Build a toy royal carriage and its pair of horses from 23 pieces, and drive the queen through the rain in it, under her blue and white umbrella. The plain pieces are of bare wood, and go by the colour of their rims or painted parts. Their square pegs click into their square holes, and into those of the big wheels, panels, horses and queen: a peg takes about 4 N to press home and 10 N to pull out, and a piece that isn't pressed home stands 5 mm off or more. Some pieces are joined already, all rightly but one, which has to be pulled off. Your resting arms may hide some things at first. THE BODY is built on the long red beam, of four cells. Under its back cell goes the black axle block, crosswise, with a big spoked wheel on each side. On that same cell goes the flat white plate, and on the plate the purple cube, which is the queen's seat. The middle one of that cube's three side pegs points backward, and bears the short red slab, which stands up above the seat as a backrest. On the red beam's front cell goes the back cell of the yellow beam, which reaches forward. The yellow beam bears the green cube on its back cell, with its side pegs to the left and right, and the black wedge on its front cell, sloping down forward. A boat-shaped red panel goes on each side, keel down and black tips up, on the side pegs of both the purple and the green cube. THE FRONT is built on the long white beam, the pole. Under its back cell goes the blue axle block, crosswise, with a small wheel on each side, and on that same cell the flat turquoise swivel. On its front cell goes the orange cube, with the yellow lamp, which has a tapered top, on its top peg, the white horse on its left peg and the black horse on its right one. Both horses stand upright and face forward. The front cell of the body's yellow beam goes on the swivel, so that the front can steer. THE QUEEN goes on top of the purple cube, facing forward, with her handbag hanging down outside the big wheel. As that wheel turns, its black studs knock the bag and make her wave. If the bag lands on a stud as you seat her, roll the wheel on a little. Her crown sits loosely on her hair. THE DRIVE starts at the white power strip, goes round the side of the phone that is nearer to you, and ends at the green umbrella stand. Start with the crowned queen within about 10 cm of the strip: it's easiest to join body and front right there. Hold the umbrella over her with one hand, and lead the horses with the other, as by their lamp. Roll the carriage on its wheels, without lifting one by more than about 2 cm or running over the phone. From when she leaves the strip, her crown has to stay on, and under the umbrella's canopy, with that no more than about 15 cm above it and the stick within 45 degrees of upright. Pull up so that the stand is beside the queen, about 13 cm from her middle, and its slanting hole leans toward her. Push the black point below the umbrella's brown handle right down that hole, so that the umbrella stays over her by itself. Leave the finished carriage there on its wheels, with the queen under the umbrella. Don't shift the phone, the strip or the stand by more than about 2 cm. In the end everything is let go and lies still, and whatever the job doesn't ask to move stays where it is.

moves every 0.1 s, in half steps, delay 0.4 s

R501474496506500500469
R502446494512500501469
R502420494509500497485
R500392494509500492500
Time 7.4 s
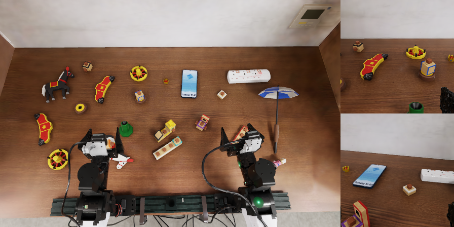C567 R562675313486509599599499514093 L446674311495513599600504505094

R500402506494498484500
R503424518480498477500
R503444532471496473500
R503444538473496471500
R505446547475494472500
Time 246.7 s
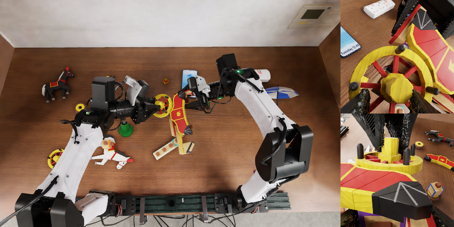C567 R511660332407536491486490599047 L493659327583544534551461424038

R512510503500504494490 L491496510
R512512503500504494490 L491496510
R512512503500504494490 L491496510
R512512503500504494490 L491498510
R512512503500504492490 L493498508
R512512503498504491490 L493498508
R510512503498502491490 L493498508
R510512503500502492490 L496498507
R509512505500502492490 L493498508
R509512505500502492490 L493498508
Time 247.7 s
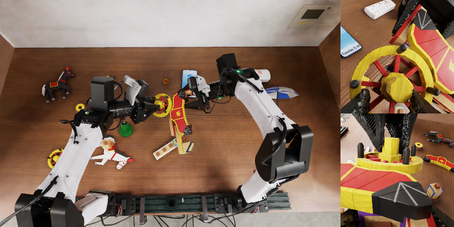C567 R511660332407536491486489598047 L492659327583544534552461424038

R509512505500502492490 L495498509
R509512505502504492490 L495498509
R508512507502504492490 L493498508
R509512505500502492490 L493498508
R510512503500502492490 L496498507
R509512505500502492490 L496498507
R509512505500504492490 L496498505
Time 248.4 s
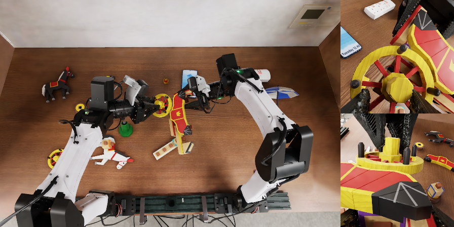C567 R511660332407536491486490599047 L492659327583544534552462423038

R511512505500504492490 L499500502500500500500
R511512505500502492490 L500500500
R509512505500502492490
R509512505502502492490
R508512507502502492490
R508512507502502492490
R508512507502502492490
R508512507502502492490
R508512507502502492490
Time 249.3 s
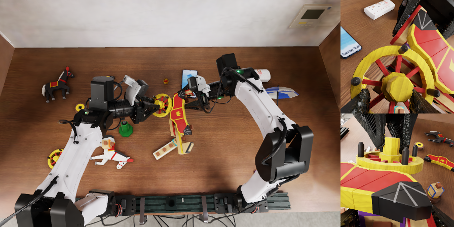C567 R511660332407536491486490599047 L492659327583544534551462423038

R509512505502502492490
R507512504502502494490
R507512504502502494490
R507512504502502494490
R507512504502502494490
R507512504502502494490
R507512504502502494490
R507512504502502494490
R505512504502502494490
R505510504
R502508501
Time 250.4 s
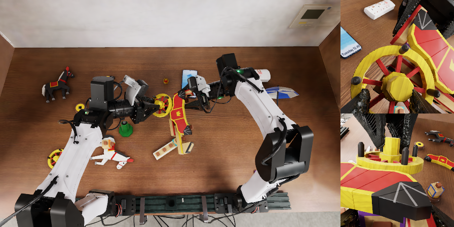C567 R511660332407536491486490599047 L492659327583544534551462423038

R498506499 L505496497
R499506498 L508496494
R499506498 L508496494
R497506497 L508496494
R497506497 L508496494
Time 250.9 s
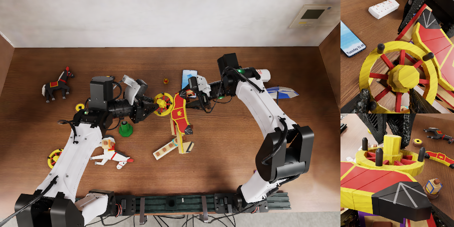C567 R512661333408538492487490599047 L491660328582545536554463424038

R499506498 L508496494
R499506498 L506496493
R499506498 L506496495
R497506497 L506496495
R497506497 L502488494499504498507
R497506497 L496478493501502498507
R497506497 L488456490
R497506497 L485438487
R499506498 L487428486507508498500
R499506498 L492426483511510497500
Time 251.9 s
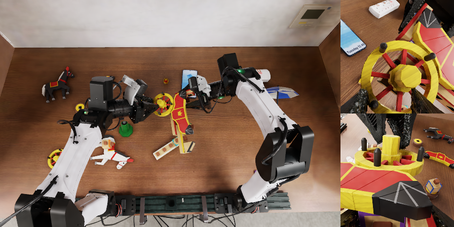C567 R513661333408538492487489599047 L491660328581546536554462425043

R501504498 L503446484512512495500
R501504498 L511462484510512495500
R499504498 L516476482506512493500
R499504498 L516478482506512493500
R499504498 L516478482506512493500
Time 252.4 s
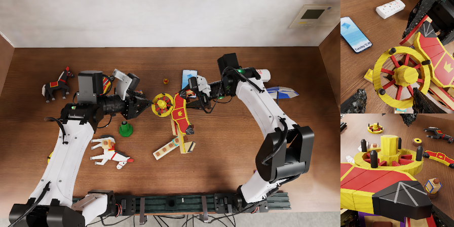C567 R513661333408539492487489599047 L485652329579549538559461429044

R501504498 L516478482506512493500
R501504498 L516478482506512493500
R499504498 L516478482506512493500
R498504499 L513482485504510493500
R499504498 L509486490504508495500
R501504498 L506492495
R501504498 L505496497
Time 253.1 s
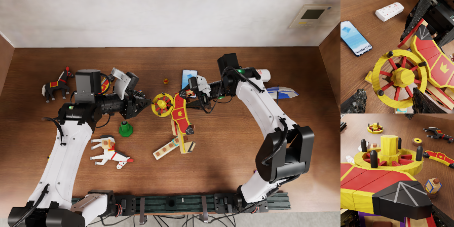C567 R513661333408539492487489598047 L485650328579547538557463427044

R501504498 L502498499
R498504499
R498504499
R499504498
R501504498
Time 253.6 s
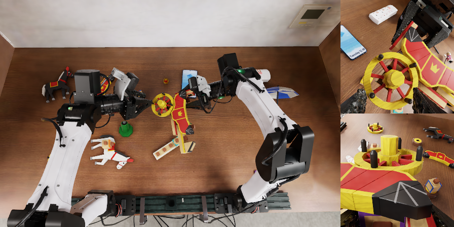C567 R513661333408539492487489598047 L486648327582545536554463424044

R501504498 L509496505497500516500
R499504498 L516492511495502530500
R498504499 L518494518500504542500
R499504498 L514510523500504548500
R501504498 L507518519501504552500
R501504498 L504518516503506555500
R499504498 L500518513504508556500
R498504499 L499520510507508554500
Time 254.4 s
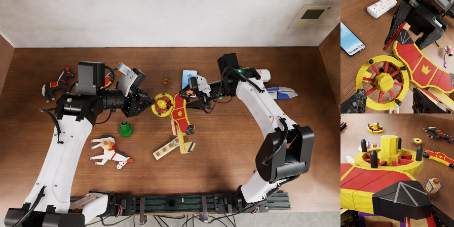C567 R513661333408539492487489598047 L489644325577555532555467423044

R499504498 L497526510507510554500
R501504498 L498532508506510552500
R501504498 L494532513503506538500
R501504498 L494534515503502526500
R498504499 L495534515501498517500
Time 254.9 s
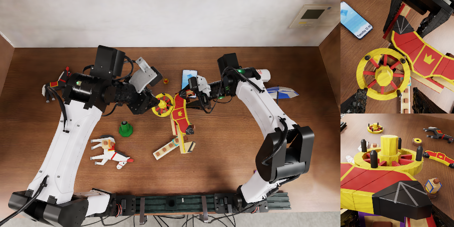C567 R513661333408539492487489598047 L492643324559576527556485419044

R498504499 L502536513499498512500
R499504498 L507540512497498510500
R501504498 L503540509493498508500
R501504498 L501542504491498508500
R499504498 L501540504491498508500
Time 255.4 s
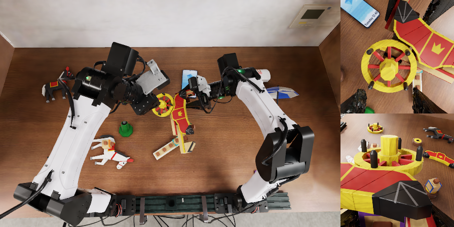C567 R513661333408539492487489598047 L492645324547584527554497416044

R498504499 L501540504491498508500
R499504498 L501538504491498508500
R501504498 L501538504491498508500
R501504498 L501538504491498508500
R499504498 L501538504491498508500
R498504499 L501538504491498508500
R499504498 L501532504494498507500
R501504498 L499518502
R501504498 L500506500
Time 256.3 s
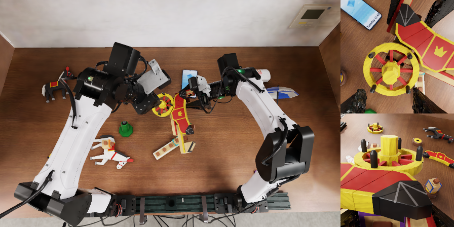C567 R513661333408539492487489598047 L493645325547584528554498416044

R499504498
R498504499
R499504498 L507518504494500505500
R501504498 L513530506489502507500
R501504498 L512534508487502509500
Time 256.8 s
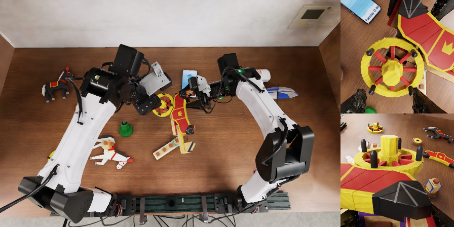C567 R513661333408539492487489598047 L493649325544586526554498416044

R501504498 L510526507489502509500
R498504499 L508510507494500507500
R498504499 L510500509497500503500
R499504498 L508498509497500503500
R501504498 L504496507
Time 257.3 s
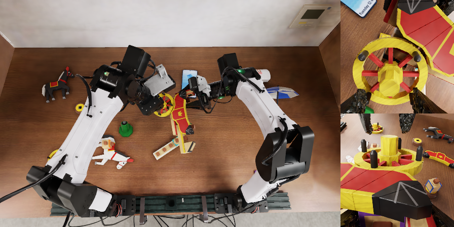C567 R513661333408539492487489598047 L494655326540589519553494415044

R501504498 L507498506499500502500
R499504498 L507498506497500503500
R498504499 L507498506
R499504498 L504496507
R501504498 L503490505
